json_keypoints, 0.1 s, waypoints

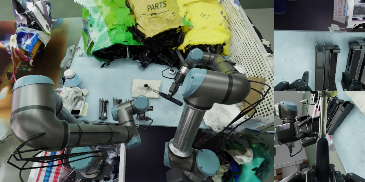R 388 -159 148, -77 51 -40, 27 -31 -91, 29. L 334 15 68, 33 -1 -94, 1 100 -1, 70. Camera -123 28 1038, 53 2 -85, 3 -100 0
{"right": {"points": [480.0, -220.2, 195.8, 381.6, -151.7, 170.7, 394.7, -166.7, 126.0]}, "left": {"points": [294.2, 15.5, 181.4, 334.1, 59.6, 67.8, 333.3, -30.4, 68.3]}}

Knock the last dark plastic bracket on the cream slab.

{"right": {"points": [480.7, -220.2, 195.1, 386.3, -155.3, 157.7, 391.7, -161.5, 138.9]}, "left": {"points": [294.5, 17.2, 133.5, 334.0, 61.8, 20.0, 333.3, -28.6, 20.2]}}
